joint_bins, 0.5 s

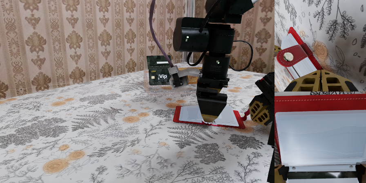R joints 56 129 98 -56 2 25, 250 56 21, 7 3 -100, 52 -85 1, 85. L joints -80 92 40 -21 -34 30, 141 39 30, 59 -13 -79, -77 21 -61, 0. Camera -8 536 228, 69 -65 -30, -69 -73 0

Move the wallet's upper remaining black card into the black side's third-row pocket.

128 128 128 128 128 128 222 128 128 128 128 128 128 0
